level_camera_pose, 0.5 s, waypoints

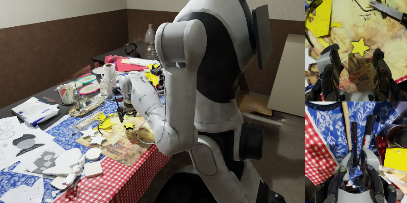R 66 594 1298, -22 96 -16, -63 -1 78, 16. L -126 591 919, -20 90 39, 89 0 45, 62. Camera 659, 0 48 88, 100 0 0
R517649574478596484437499578016 L468648480480590539589500545062

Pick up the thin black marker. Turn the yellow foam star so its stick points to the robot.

R517650574480597483435500576015 L470648481481590539590500544062
